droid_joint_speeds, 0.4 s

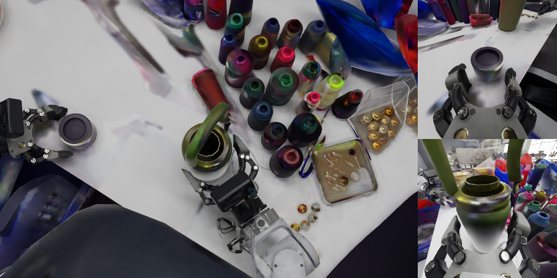R joints -94 -72 62 -99 -88 -35 -10, 323 63 116, 42 91 0, 91 -42 0, 107. L joints 121 -47 -91 -77 94 -38 57, 224 340 27, 63 -74 -23, -76 -65 0, 79. Camera 198 -12 1013, 16 9 -98, 50 -86 0

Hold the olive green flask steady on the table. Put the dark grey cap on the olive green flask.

[0.01, 0.00, -0.01, 0.01, 0.00, 0.00, 0.00, 0.36, -0.01, 0.05, 0.08, -0.01, -0.08, 0.06, -0.03, 0.62]
